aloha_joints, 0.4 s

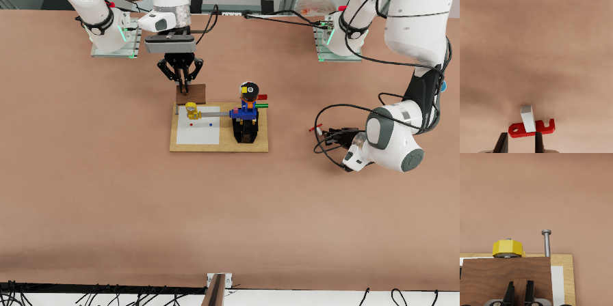R joints -8 -10 58 -136 -29 149 72, 409 -118 280, 52 3 -85, 2 -100 -2, 13. L joints -30 37 26 -109 -33 102 -4, 452 403 56, -55 -25 -79, 34 -94 6, 28. Camera 840 27 936, -32 0 -95, -1 100 0
[-0.517, 0.645, 0.459, -1.899, -0.573, 1.779, -0.074, 0.31, -0.144, -0.174, 1.014, -2.373, -0.509, 2.604, 1.263, 0.14]

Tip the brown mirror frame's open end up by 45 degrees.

[-0.498, 0.654, 0.411, -1.841, -0.477, 1.748, 0.217, 0.31, -0.136, -0.169, 1.016, -2.376, -0.508, 2.610, 1.266, 0.00]
